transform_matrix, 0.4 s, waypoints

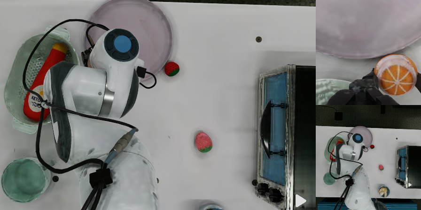R 618 198 32, -8 27 -96, -85 -53 -8, 47. Camera 503 21 1061, 4 -2 -100, 2 -100 2
matrix: 0.526 -0.847 -0.077 0.618 -0.807 -0.526 0.269 0.198 -0.268 -0.079 -0.960 0.032; gripper: 0.047

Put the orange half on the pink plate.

matrix: 0.611 -0.783 -0.118 0.653 -0.755 -0.621 0.210 0.143 -0.238 -0.039 -0.971 0.073; gripper: 0.006
